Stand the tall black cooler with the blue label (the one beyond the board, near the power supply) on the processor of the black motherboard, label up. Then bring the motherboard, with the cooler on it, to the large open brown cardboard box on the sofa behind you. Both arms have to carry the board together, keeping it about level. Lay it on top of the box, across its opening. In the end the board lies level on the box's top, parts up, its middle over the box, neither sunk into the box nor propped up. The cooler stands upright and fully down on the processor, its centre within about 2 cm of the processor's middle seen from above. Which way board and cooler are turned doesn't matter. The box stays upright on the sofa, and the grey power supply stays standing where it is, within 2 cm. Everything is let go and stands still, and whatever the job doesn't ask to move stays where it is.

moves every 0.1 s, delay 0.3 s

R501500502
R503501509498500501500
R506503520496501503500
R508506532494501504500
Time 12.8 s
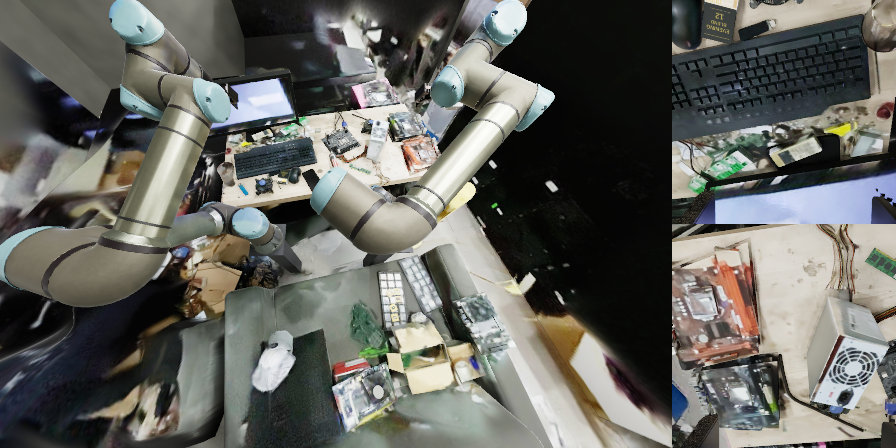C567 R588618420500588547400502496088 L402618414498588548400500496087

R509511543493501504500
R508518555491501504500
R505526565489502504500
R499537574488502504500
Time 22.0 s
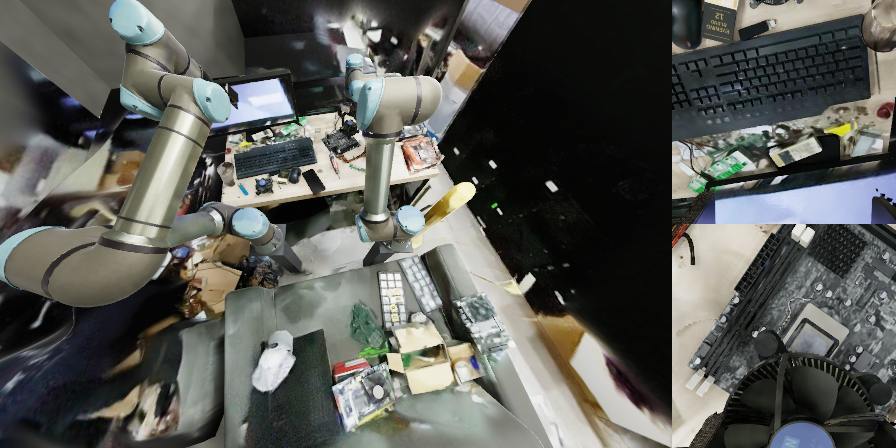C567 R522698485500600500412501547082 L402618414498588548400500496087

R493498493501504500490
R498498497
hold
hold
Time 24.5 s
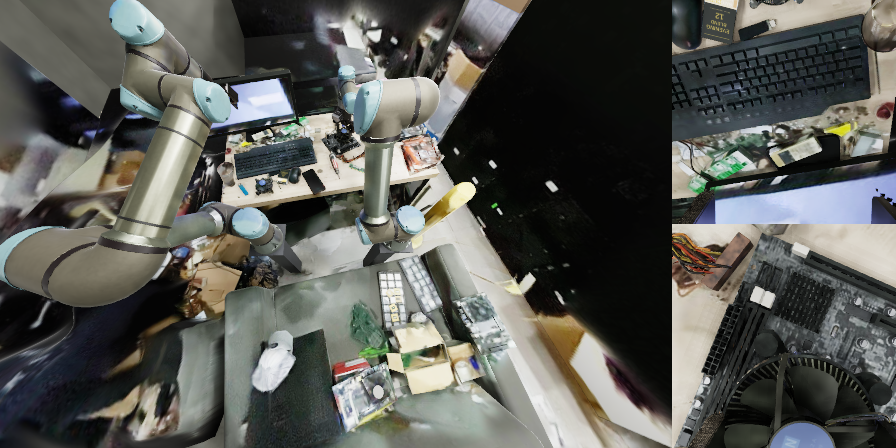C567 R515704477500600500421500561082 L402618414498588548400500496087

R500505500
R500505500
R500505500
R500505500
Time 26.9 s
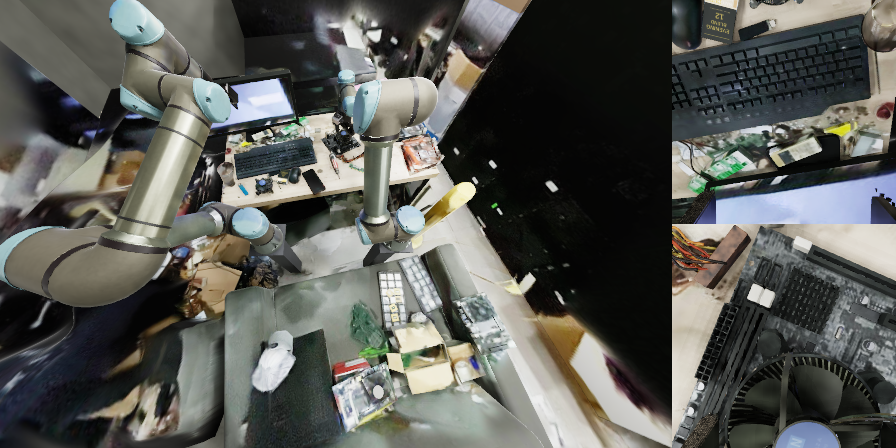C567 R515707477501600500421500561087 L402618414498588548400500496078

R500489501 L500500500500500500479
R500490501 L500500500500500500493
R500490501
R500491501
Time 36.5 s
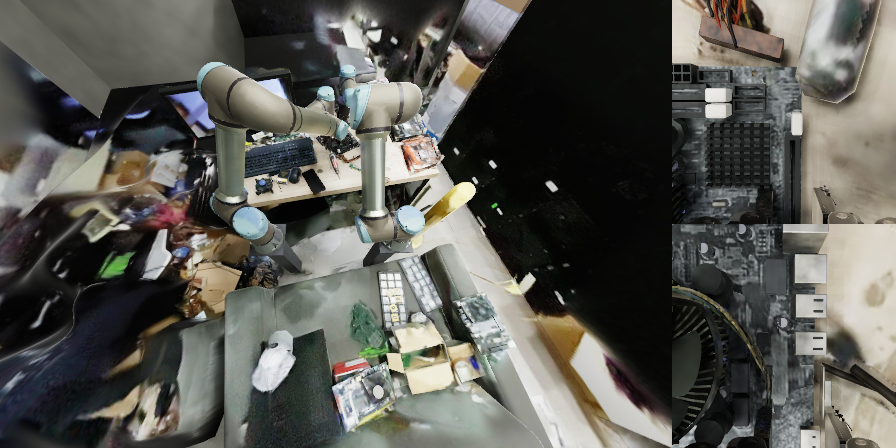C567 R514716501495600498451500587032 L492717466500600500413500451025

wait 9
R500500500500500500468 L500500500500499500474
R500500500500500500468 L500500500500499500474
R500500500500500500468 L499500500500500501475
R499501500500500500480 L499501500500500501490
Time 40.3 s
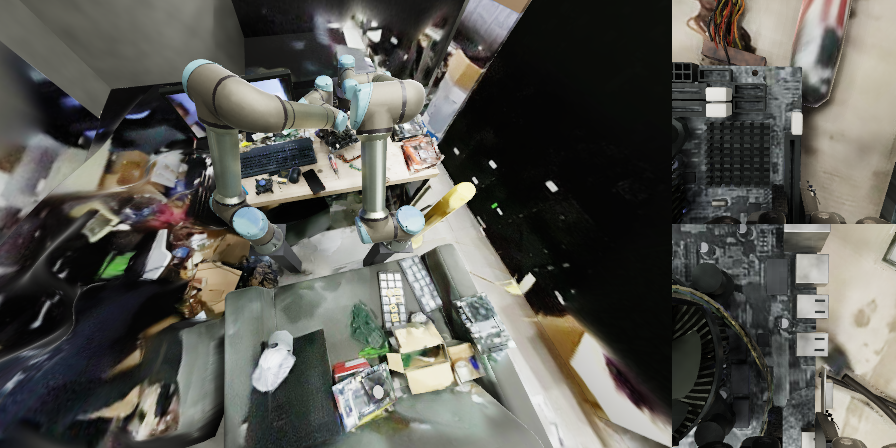C567 R512705499495600497451500587021 L490705464500600499413499450009

R500497501
R500497501
R500498501
R500498501
R500498501
R500498501
R500498501
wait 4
R499498494 L499499494
R498497488 L499498488
R497497483 L498498482
R497498483 L498499482
R497498483500499500490 L498499483
R498498483 L499498483
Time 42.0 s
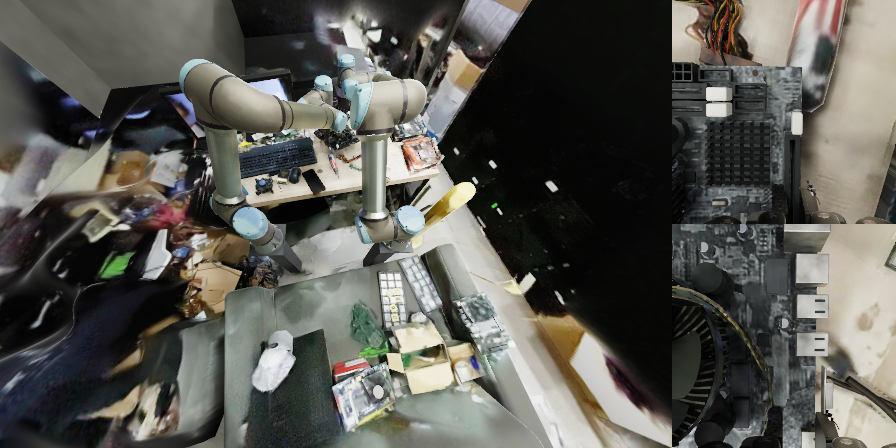C567 R512704496495600497451500587021 L489704461500600500413500450009

R498498483 L498498483500499500490
R498498484 L498498484
R497498484 L498498484
R498498484 L498498484
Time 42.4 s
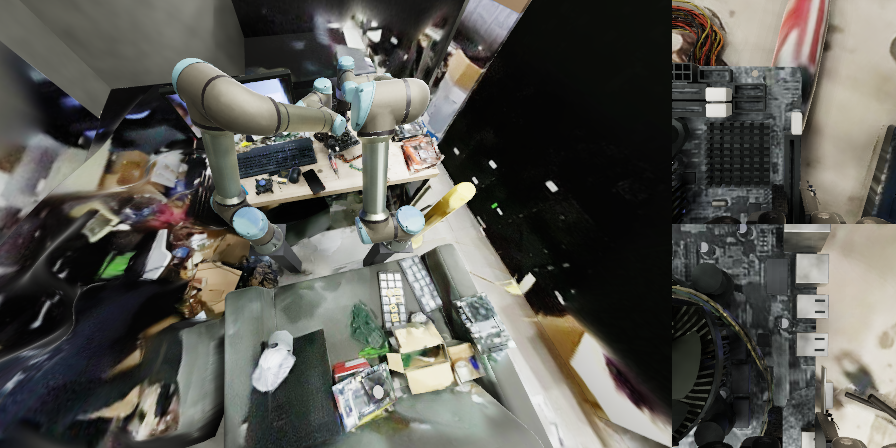C567 R511703491495600498450500587020 L489703456500600500413500450009

R497499483 L498498483
R497498483 L498498483
R497499483500499500490 L498498483
R498498483 L499498483
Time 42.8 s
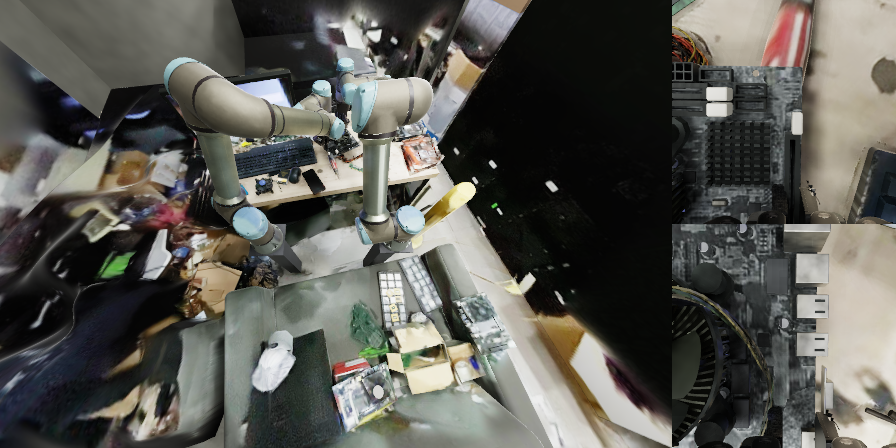C567 R510701485495600498450500587021 L488702450500600500414500450009

R498499483 L499499483
R498498484 L498498484
R497499484 L498499484
R497499484 L498499484
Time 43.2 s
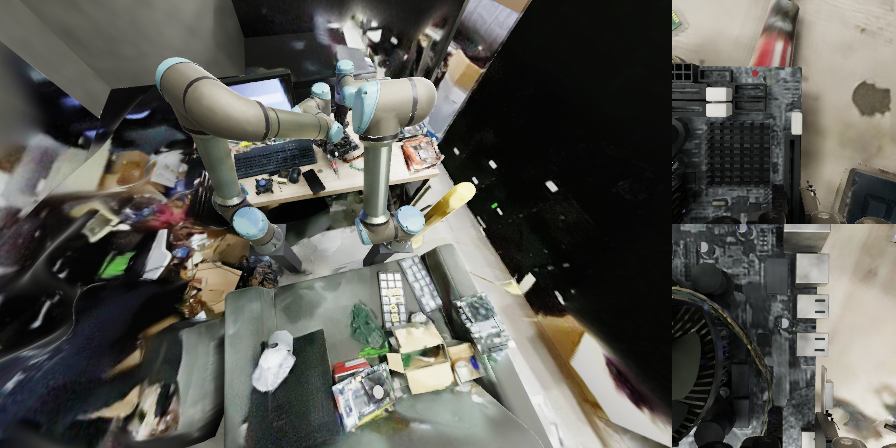C567 R509700479495600498450500586021 L488701444500600500414500449009

R497500483 L498500483500499500490
R497499483 L498499483
R497499482499499500490 L498499482
R498499482 L498499482
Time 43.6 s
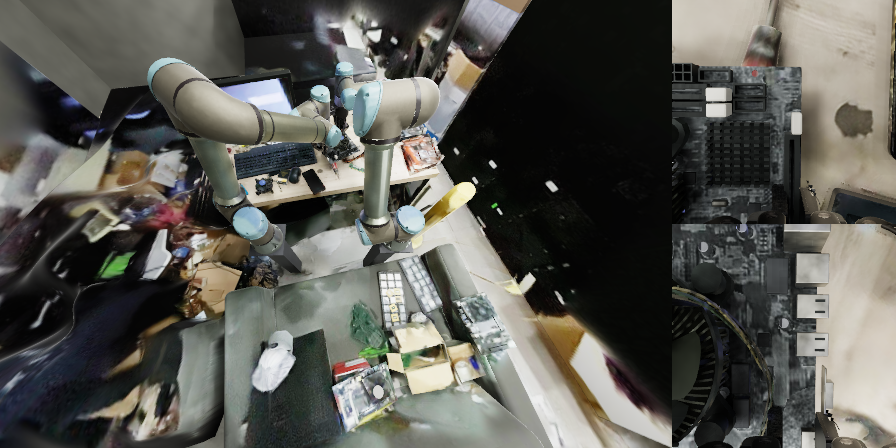C567 R509700474495600498449500586021 L487700439500600500414500449009

R498500482 L498499482
R498500484 L498500484
R498500484 L498500484
R498500484 L498501484
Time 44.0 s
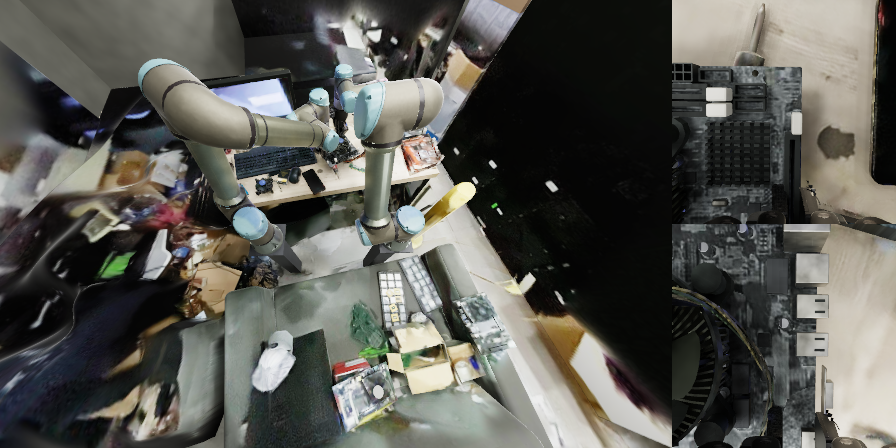C567 R508699468495600497449500586021 L486700432500600500414500449009

R497501483 L498501483
R497501483 L498501483
R497501483 L498501483500499501490
R497500483 L499500483
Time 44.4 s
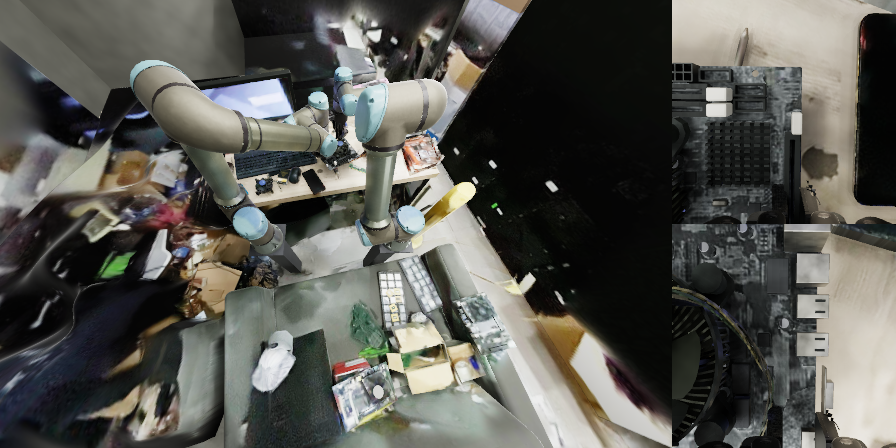C567 R507699462495600497449500586021 L486699427501600500414501449009

R497500483500499500490 L498500483
R497501483 L498500484
R498501483 L498501484
R498501483 L498501484
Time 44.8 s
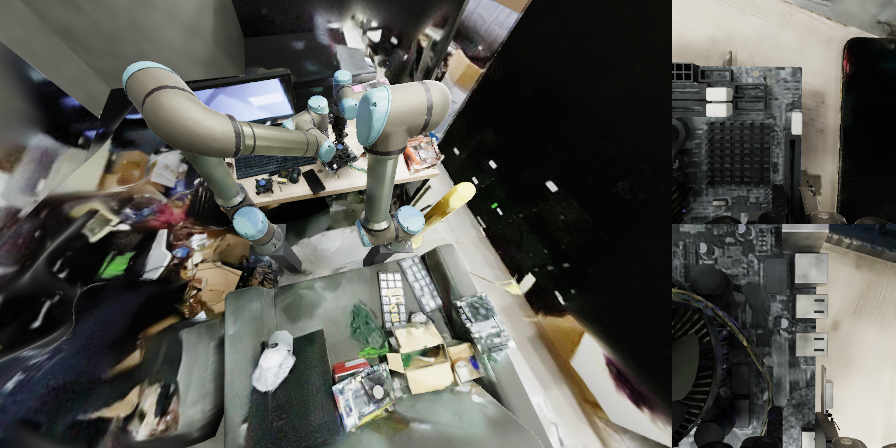C567 R506698457496600497449500586021 L485699421500600500415500448009

R497501482 L498501483
R497501482 L498501483
R497501482 L498501482
R497501482 L498500483
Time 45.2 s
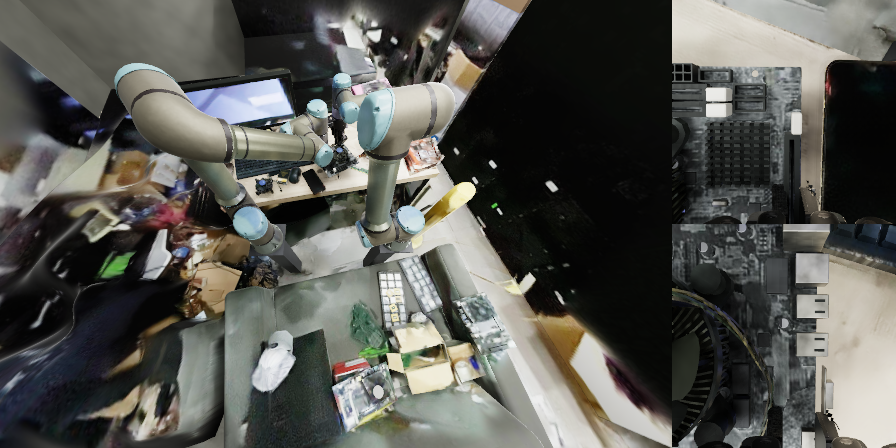C567 R506698451496600497448500585021 L485699415500600500415500448009

R497501482 L498501483500499500490
R498501484 L498501484
R497501483500499500490 L498501484
R497501483 L498500484
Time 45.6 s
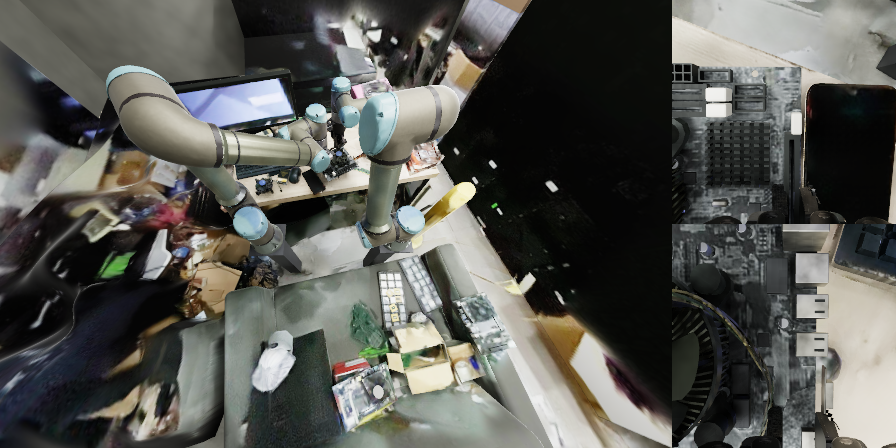C567 R505698445496600497448500585020 L484699409500600500415500448009

R497501482 L498501483
R498502482 L498501483
R498502482 L498501483
R497501482 L498500483
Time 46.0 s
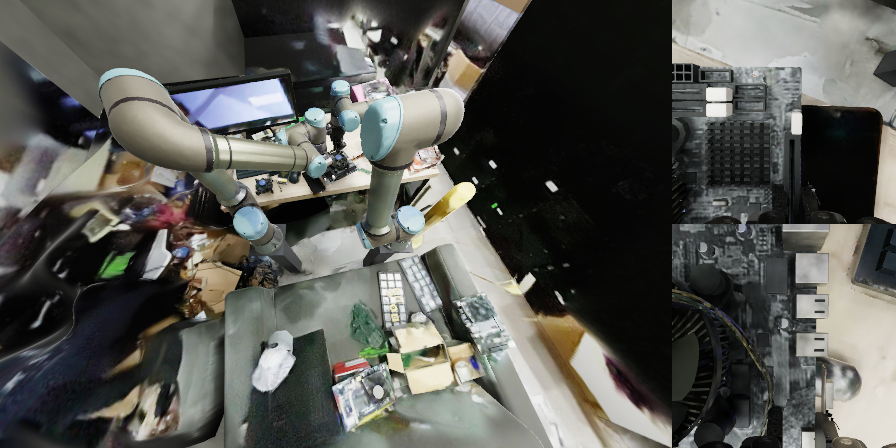C567 R504698440496600498447500585020 L483699404500600500415500447009

R497501482 L498500483
R497501484 L498500484
R497501484 L498501485
R497501483499499500490 L498501484500499500490
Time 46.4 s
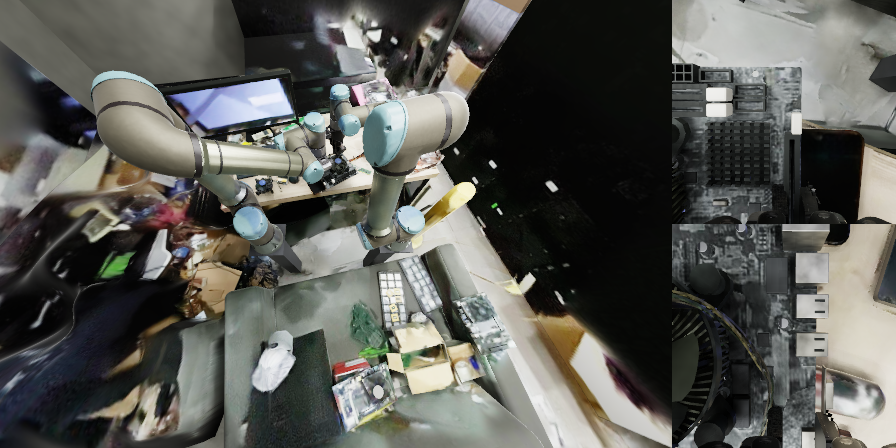C567 R504698434496600498447500585020 L483699398500600500415500447009

R497501482 L498501483
R497501482 L498501483
R497501482 L497501483
R497501482 L497501483
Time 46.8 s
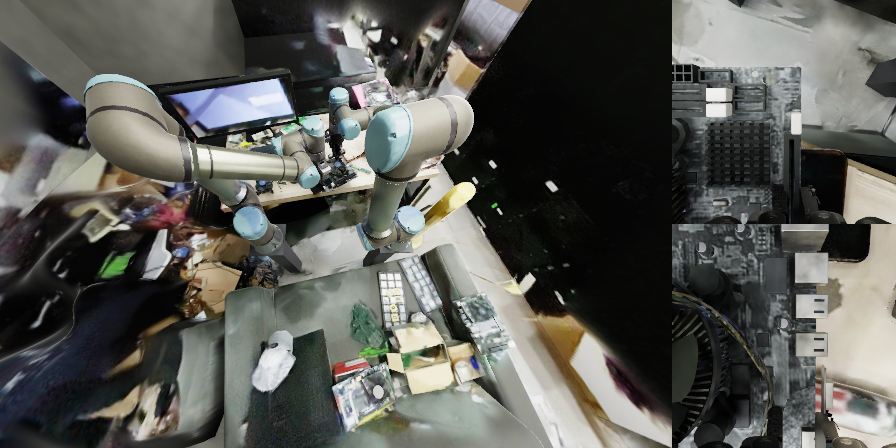C567 R503698428496600497447500585021 L482698392500600500415500447009

R497501481 L497501483
R498501483 L498501485
R498501483500499501490 L498501485
R497502483 L498501484
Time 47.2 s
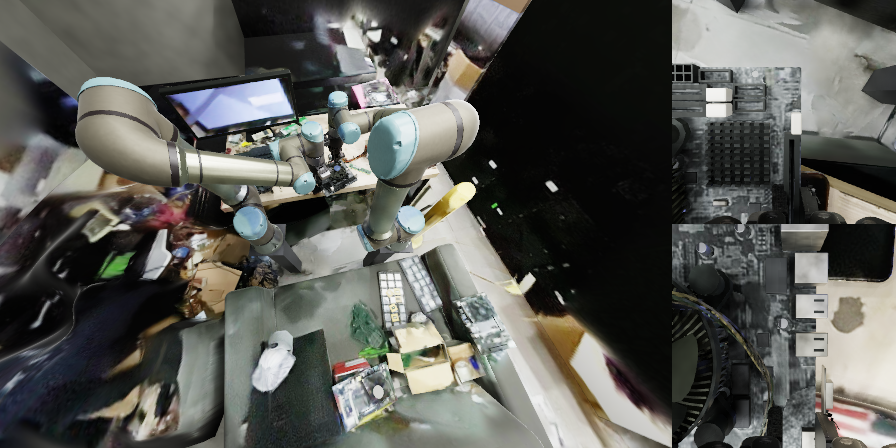C567 R502698422496600497447500585021 L482698386500600500416500446009

R497502482 L497501483
R497502482 L497501483
R497501482 L497500484500499500490
R497501482 L497501484
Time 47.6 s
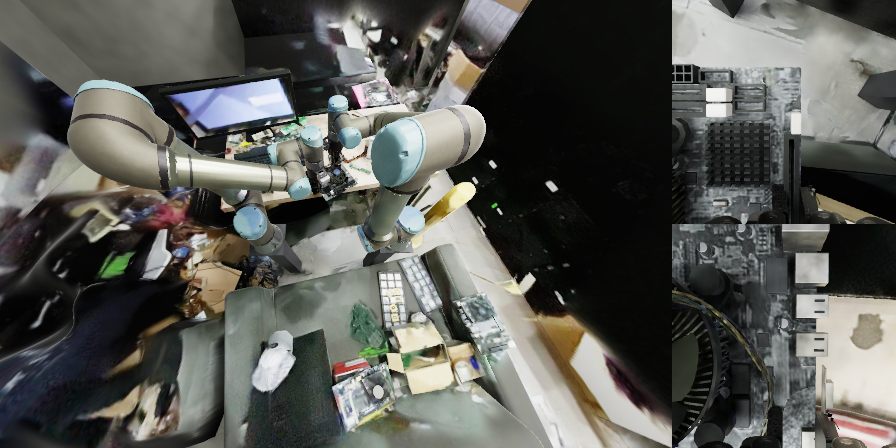C567 R501698417495600497446500584021 L481698380500600500416500446009

R497501482 L498501484
R498501483 L498501484
R497501483 L498501484
R497501483500499500490 L498500484
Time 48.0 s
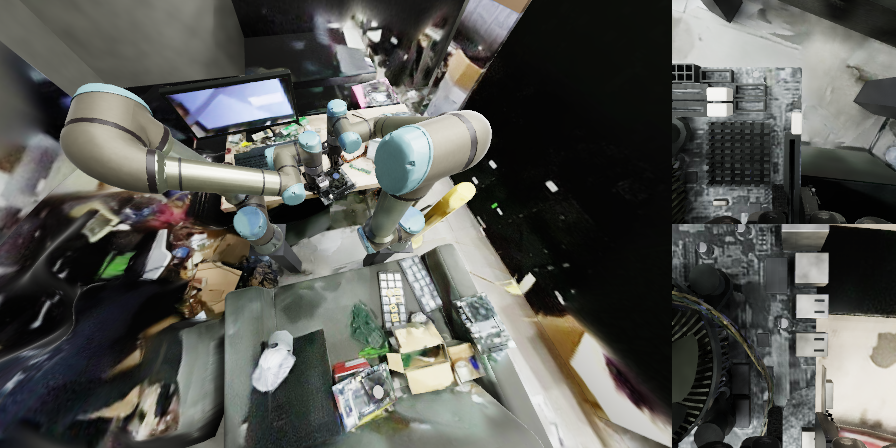C567 R501697411495600497446500584021 L480698374501600500416500445009

R497502482 L498501484
R498501482 L498500484
R498502482 L498501484
R498501482 L498501484
